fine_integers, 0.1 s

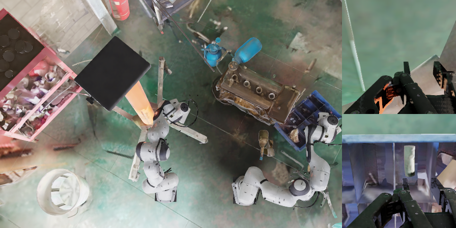R 411 -804 178, -1 0 -100, -65 76 1, 37. L 551 295 85, 6 44 -89, -92 37 12, 39. Camera 1 7 2567, 21 10 -97, 2 -99 -10
41127,-80380,17830,10845,-29390,-56,3727,55050,29504,8473,-15336,23386,4979,3941

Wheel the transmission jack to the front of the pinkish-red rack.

41122,-80381,17834,10828,-29404,-69,3703,52880,30400,8362,-15285,23488,5401,4039
